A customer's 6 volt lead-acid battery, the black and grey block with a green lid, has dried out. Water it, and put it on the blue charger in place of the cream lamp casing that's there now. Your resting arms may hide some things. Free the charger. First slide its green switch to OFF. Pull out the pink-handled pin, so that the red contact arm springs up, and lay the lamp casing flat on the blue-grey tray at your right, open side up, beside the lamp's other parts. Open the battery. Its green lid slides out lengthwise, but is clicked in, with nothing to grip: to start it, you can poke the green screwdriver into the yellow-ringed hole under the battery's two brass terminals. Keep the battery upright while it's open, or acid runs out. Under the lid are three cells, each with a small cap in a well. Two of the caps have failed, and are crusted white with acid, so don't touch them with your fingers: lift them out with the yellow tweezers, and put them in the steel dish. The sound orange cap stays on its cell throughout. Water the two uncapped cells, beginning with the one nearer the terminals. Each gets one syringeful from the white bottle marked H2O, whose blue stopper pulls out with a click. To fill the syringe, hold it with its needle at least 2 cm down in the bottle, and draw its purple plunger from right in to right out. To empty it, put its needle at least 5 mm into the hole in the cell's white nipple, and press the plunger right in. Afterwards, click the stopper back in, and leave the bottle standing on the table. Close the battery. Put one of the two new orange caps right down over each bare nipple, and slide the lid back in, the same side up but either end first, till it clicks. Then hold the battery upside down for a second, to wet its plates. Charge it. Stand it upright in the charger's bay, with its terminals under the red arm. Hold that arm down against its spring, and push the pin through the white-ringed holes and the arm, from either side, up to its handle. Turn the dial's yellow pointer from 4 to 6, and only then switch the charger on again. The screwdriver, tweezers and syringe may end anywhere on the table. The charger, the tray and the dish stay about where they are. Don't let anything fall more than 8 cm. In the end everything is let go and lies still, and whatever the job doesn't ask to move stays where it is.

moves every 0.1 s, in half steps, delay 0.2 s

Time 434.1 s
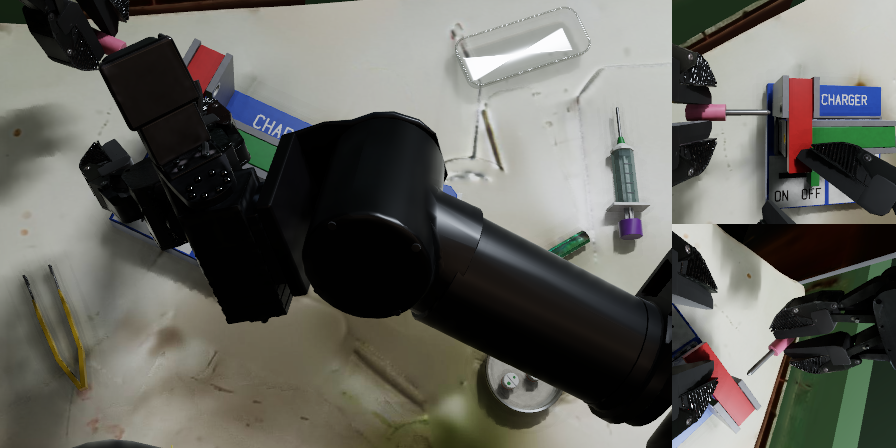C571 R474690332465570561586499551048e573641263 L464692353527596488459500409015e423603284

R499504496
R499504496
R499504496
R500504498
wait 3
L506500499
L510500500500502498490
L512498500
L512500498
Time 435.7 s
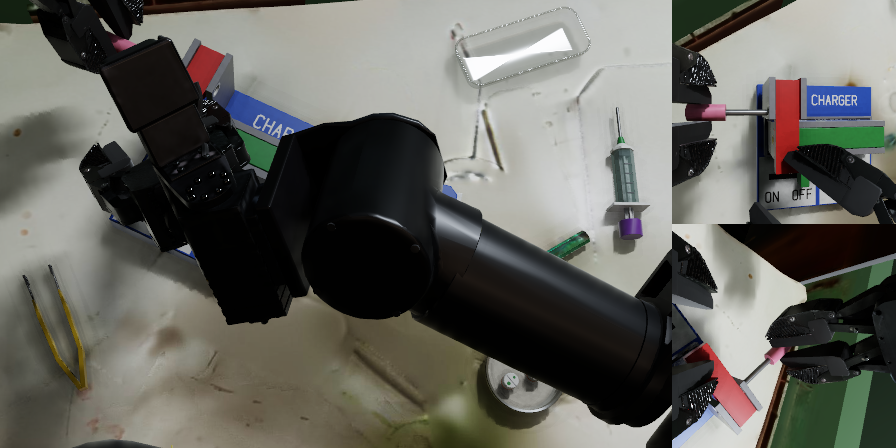C571 R474690331464571561586499551048e573641263 L467692352527595487458500409016e424603284

L511500494
L513500493
L513500493
L513500493
L500500500
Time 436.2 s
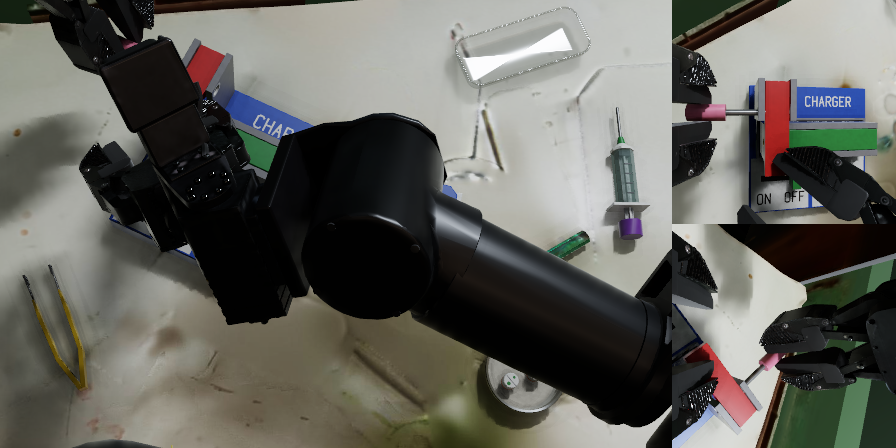C571 R474690331464571561586499551048e573641263 L470692351527595488459500409016e423603284

L500500500
hold
hold
hold
L504502497
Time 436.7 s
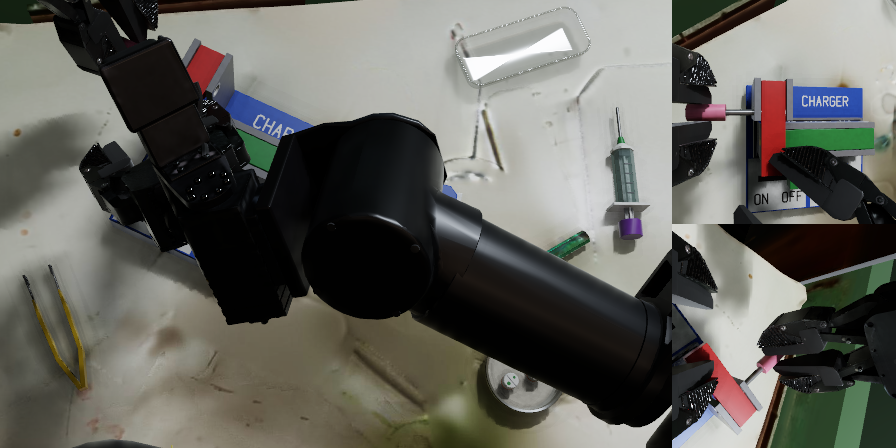C571 R474690331464571561586499551048e573641263 L471692351527595488458500409016e423603284

L507504494
L511504494
L513502493
L509502494
L507502496
L507502496
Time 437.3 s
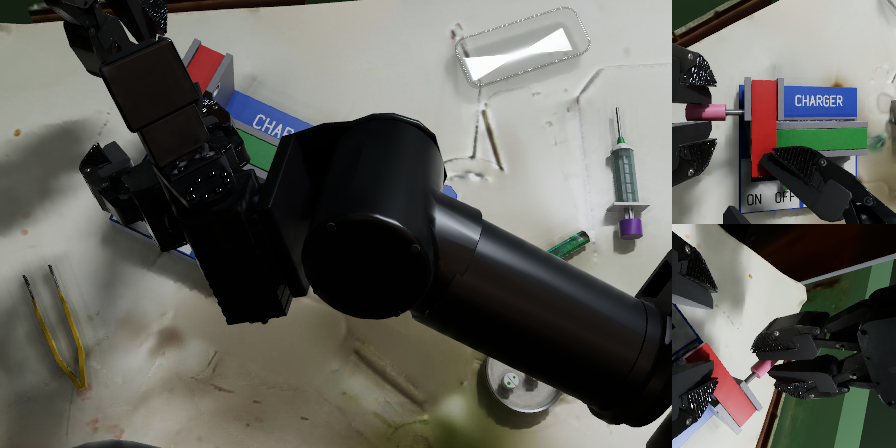C571 R474690331464571561586499551048e573641263 L473692350527595488458500409016e423603284

L507502496
L511502494
L511502494
L509502496
L507502496
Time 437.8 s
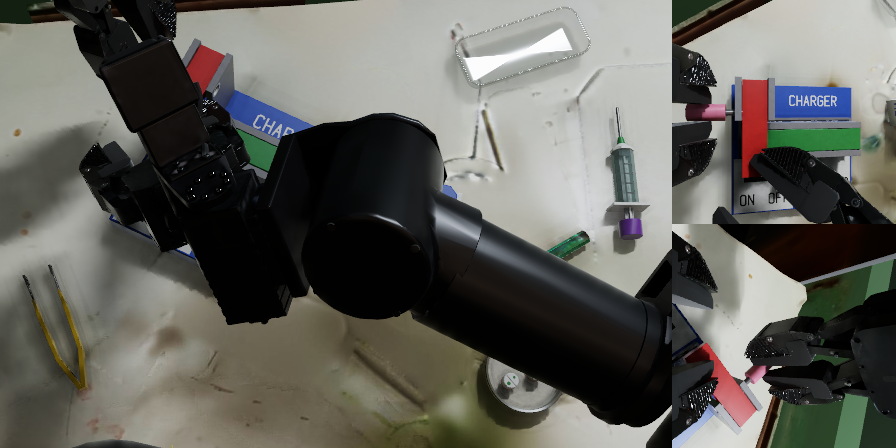C571 R474690331464571561586499551048e573641263 L475692349527595488458500409016e423603284

L511502494
L511502494
L504502497
L504502497
L504502497
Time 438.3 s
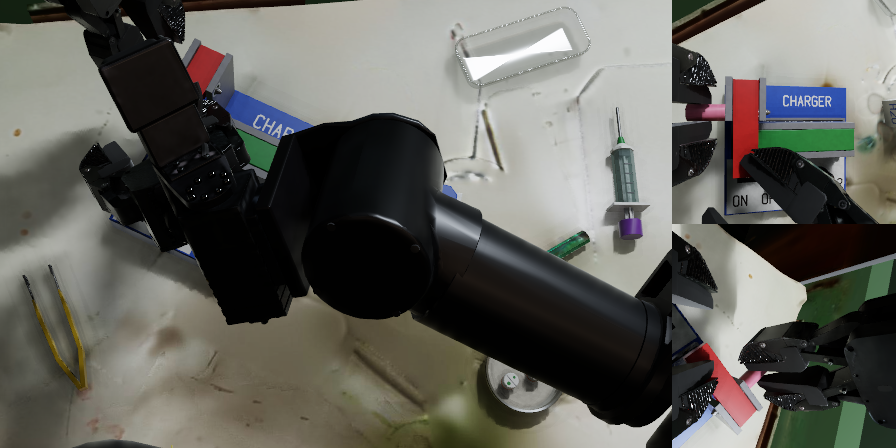C571 R474690331464571561586499551048e573641263 L477692348527595488459500409016e423603284

L504502497
L504502497
L504502497
L504502497
L500500500
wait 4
R507480486 L500500500500500500514
R515460474 L500500500500498500514
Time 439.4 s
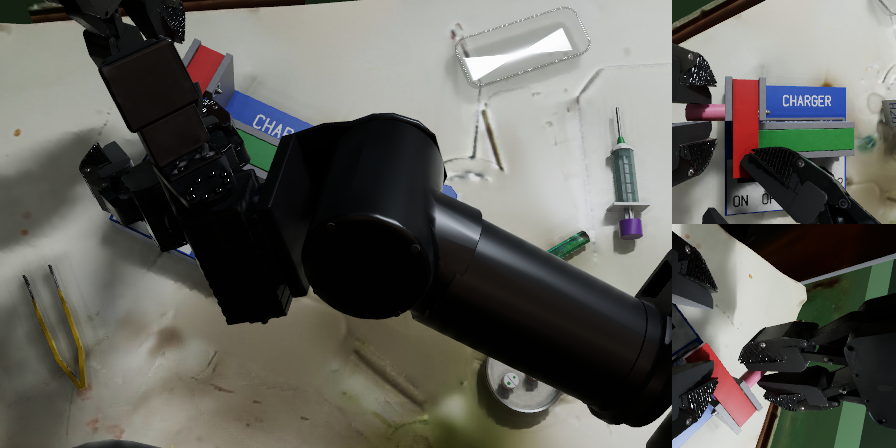C571 R474690331464571561586499551048e573641263 L477692348527595488458500409016e423603284

R525442473 L500500500500498500512
R532434475 L498500500500500500506
R520454488 L496500503
R533468493 L495484503
R557474490503502504500 L495470503
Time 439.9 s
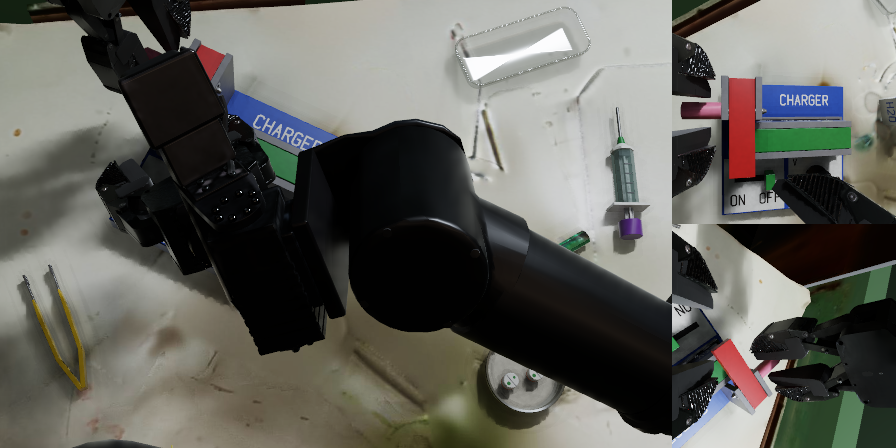C571 R479682324465572560586499551048e579641261 L477692348528595487458500409028e422602284

R572470492 L497458505
R540474494 L497472507
R540478496 L506476491508494498500
R558480492505500503500 L514474471512488498500
R575480495 L521464461513488495500
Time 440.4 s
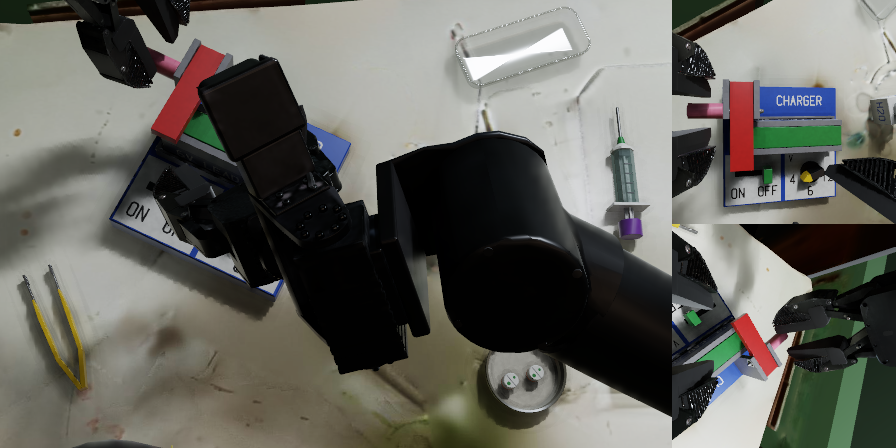C571 R491678321464571561586500551048e590638257 L478686347528595488459501409028e420600283

R544482497 L514474477507494496500
R545482499 L518492470509492496500
R558482496 L526504456513486495500
R575482499504502501500e564472452 L536508434515488493500
R545484499e538486464 L520506457509492494500
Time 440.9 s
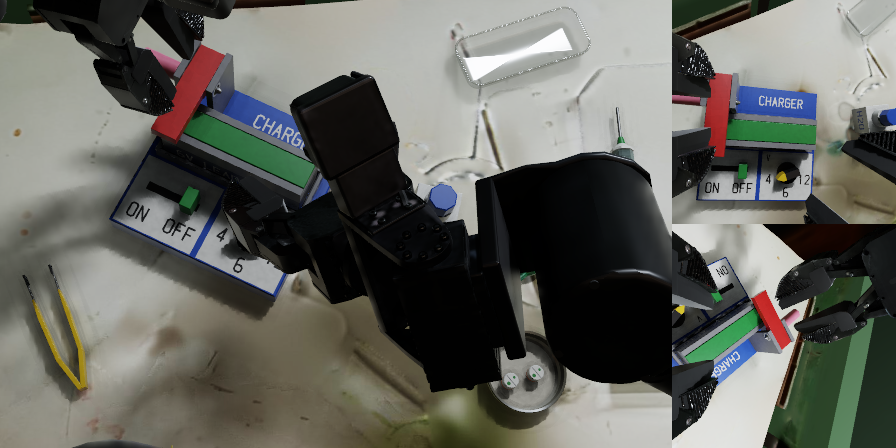C571 R505676319463570561586500552048e603633251 L483682339532595500468511406028e409597279

R546486497 L520512459507492494495
R560484496505500503500 L524518458513486495495
R575484499507502503500 L534526436513488495500
R547488499 L520516457507492496500e492536481
R544488497 L517522464507492494500e496544480
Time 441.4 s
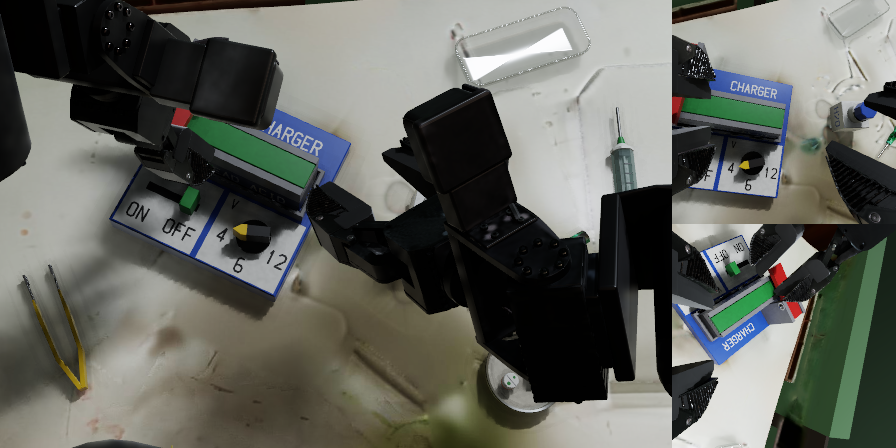C571 R521674317462569562586500552048e616625241 L491685327536592514478523405025e403602274

R558484496 L522530465513486493500
R575484499 L527542443513486493500
R545486501 L519526462507492496500
R545488499504502501500 L511526475504496497500
R558486496505500503500 L507528494508492498500
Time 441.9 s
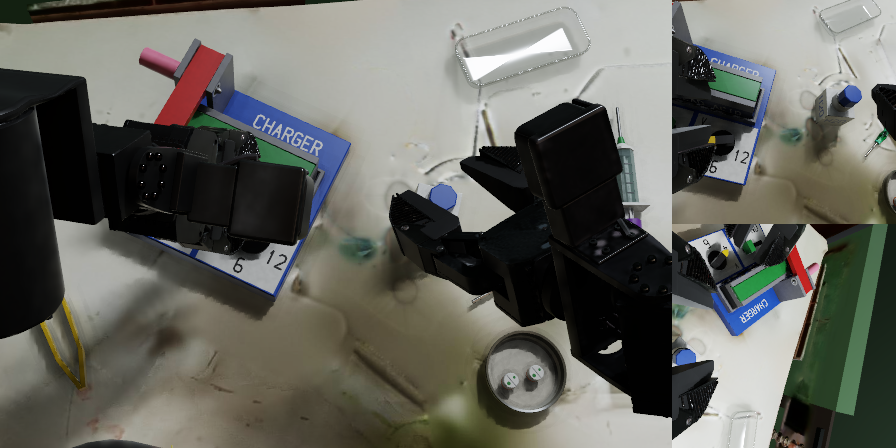C571 R535673316463568563586500551048e628610232 L497692316538589526488533406024e403613269

R575488495 L505538487508492498500
R544490497 L504524489505496497500
R542490498504500501500 L497510496
R550488496 L495500503
R558494494 L495498507
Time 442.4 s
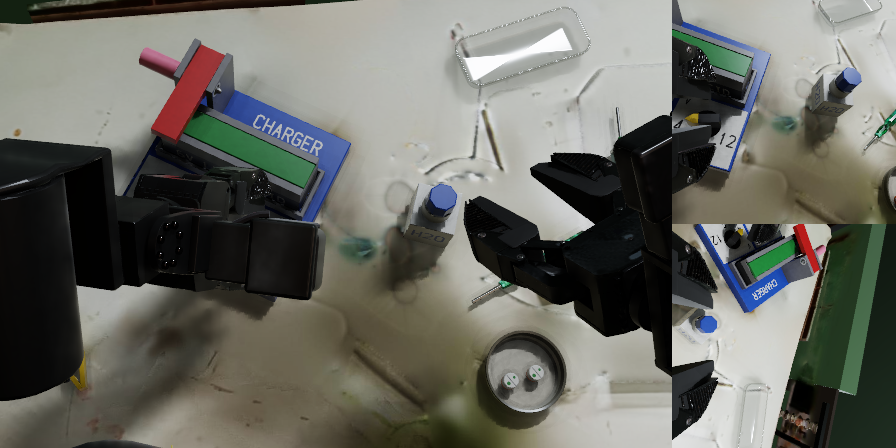C571 R548671314462567564586500551048e633592226 L499698313539586531492537407024e404619266

R544494495 L495498507
R526494499 L495500507
R522494500 L495500507
R520492498 L495498507
R520492500504500499500 L495498507
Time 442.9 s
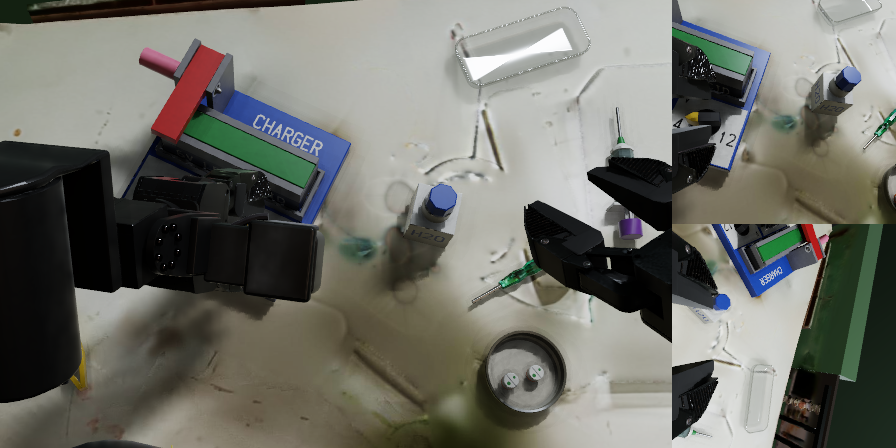C571 R559670313461566564586500551048e634576225 L499698312540586531492537407024e404619266

R515494501 L495500507
R512494500e495476507 L495500507
R513494502e495476507 L495500507
R511492502 L495500507
R511492502 L495498507
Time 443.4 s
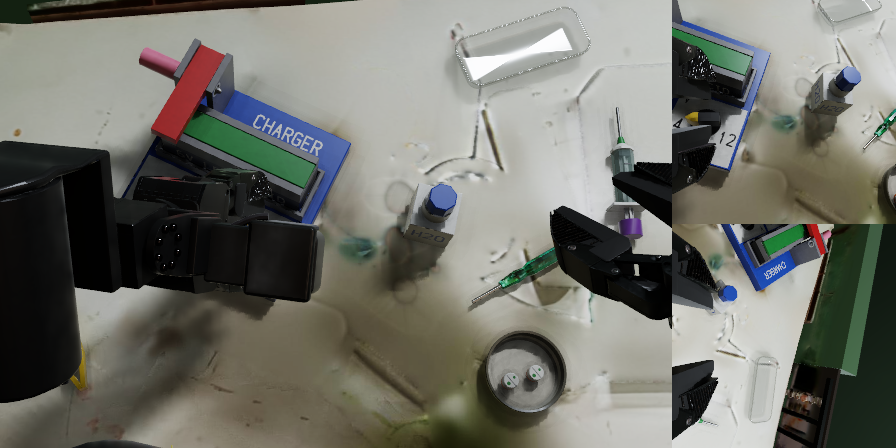C571 R564670312462566565586499551048e633570224 L499698312540586531492537407024e404619266

R506494501 L495500505
R501494504 L496500503
R497492505 L496500503
R497492505 L496500503
R497492505 L496500503
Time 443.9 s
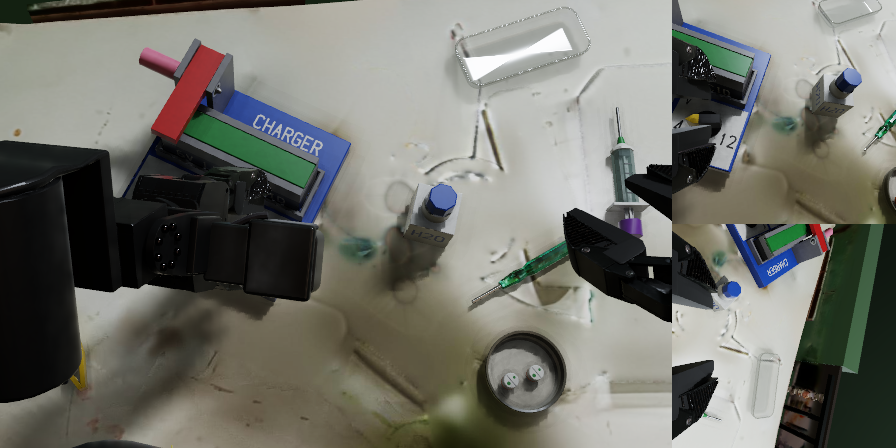C571 R566670312462566565586499551048e632568225 L499698313539586532492538408024e404619266

R497492505 L496500503
R497492505
R497494505
R496496503
R496496503
R496496503
R496496503
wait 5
L500510502
L498518502
L498522500
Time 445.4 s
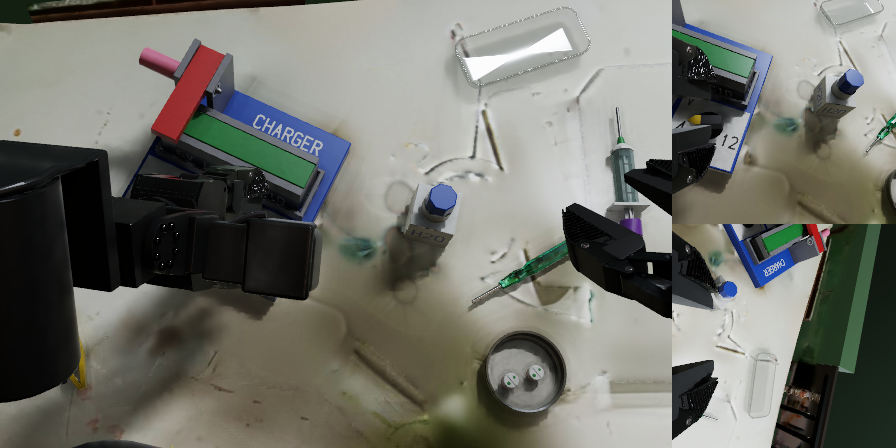C571 R565669313461565565586499551048e632568225 L499698313539586532493538408024e404619266

L499518496
L502516498
L504516497
L504516497
L503516495
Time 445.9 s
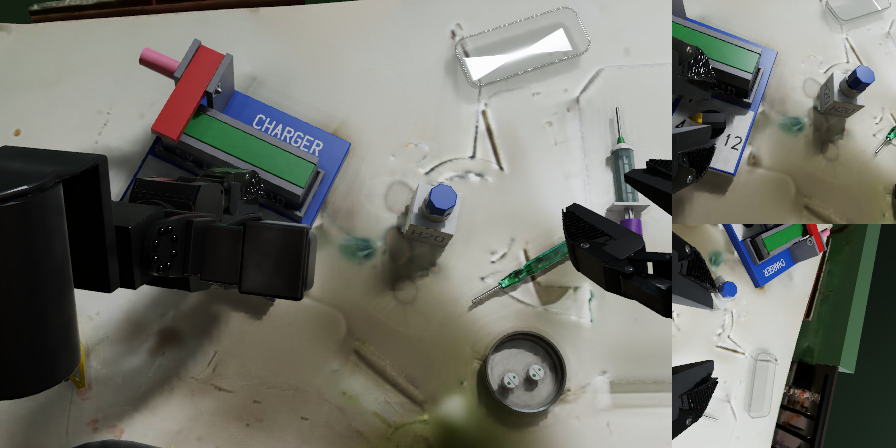C571 R565669313461565565586499551048e632568225 L498702314539586533493538408024e404620265

L501512496
L503508495498500500484
L504502497500500500484
L502502500500500502487
L500500502500500502494
